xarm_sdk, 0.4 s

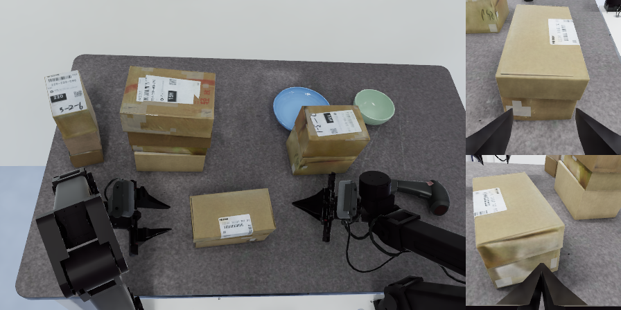R 238 -86 126, 30 88 -37, 95 -27 12, 0. L 217 229 117, 9 -91 -42, -100 -7 -5, 52. Camera -116 189 911, 53 -14 -84, -8 -99 11
right.set_servo_cartesian([237.9, -86.2, 125.7, 162.7, -67.2, 90.1])
right.set_gripper_position(0)
left.set_servo_cartesian([216.6, 229.0, 116.7, -172.6, -65.3, -92.7])
left.set_gripper_position(493)

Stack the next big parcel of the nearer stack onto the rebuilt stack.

right.set_servo_cartesian([237.2, -56.3, 100.5, 158.2, -67.6, 93.1])
left.set_servo_cartesian([223.3, 201.1, 93.7, -170.2, -64.7, -94.4])
left.set_gripper_position(488)
